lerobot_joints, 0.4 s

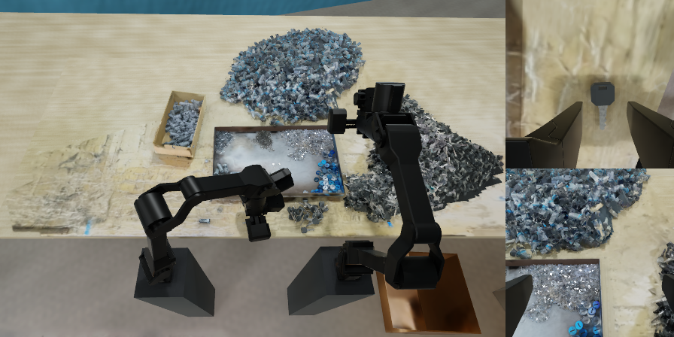R joints 0 69 74 -44 1 -1, 351 -279 284, 78 -2 -63, -1 -100 2, 86. L joints -61 103 69 -57 0 19, 152 5 36, -1 3 -100, -99 -17 0, 29. Camera -173 24 906, 50 -2 -87, -1 -100 2
{"right_j1.pos": 0.1, "right_j2.pos": 69.1, "right_j3.pos": 73.8, "right_j4.pos": -43.8, "right_j5.pos": 1.0, "right_j6.pos": -0.7, "right_grip.pos": 100, "left_j1.pos": -60.6, "left_j2.pos": 103.4, "left_j3.pos": 69.1, "left_j4.pos": -57.4, "left_j5.pos": -0.3, "left_j6.pos": 19.3, "left_grip.pos": 34}

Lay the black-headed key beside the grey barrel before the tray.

{"right_j1.pos": 0.1, "right_j2.pos": 69.1, "right_j3.pos": 73.8, "right_j4.pos": -43.8, "right_j5.pos": 1.0, "right_j6.pos": -0.7, "right_grip.pos": 100, "left_j1.pos": -60.9, "left_j2.pos": 105.4, "left_j3.pos": 67.6, "left_j4.pos": -54.6, "left_j5.pos": -0.6, "left_j6.pos": 18.6, "left_grip.pos": 33}
